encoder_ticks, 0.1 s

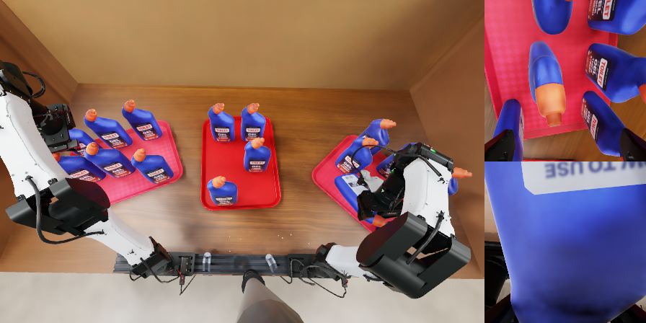R joints -36 87 69 -89 11 -38, 135 -383 151, -34 3 -94, 5 -100 -5, 56. L joints 37 113 131 -95 0 -75, 319 477 280, 20 13 -97, 90 37 23, 72. Camera 5 6 811, 42 -1 -91, 1 -100 1
1639,3041,2833,1036,2171,1619,56,2466,3334,3538,967,2047,1194,72

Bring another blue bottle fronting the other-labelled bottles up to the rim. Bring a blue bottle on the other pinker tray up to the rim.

1660,3046,2843,1038,2245,1505,17,2466,3334,3538,967,2047,1194,72
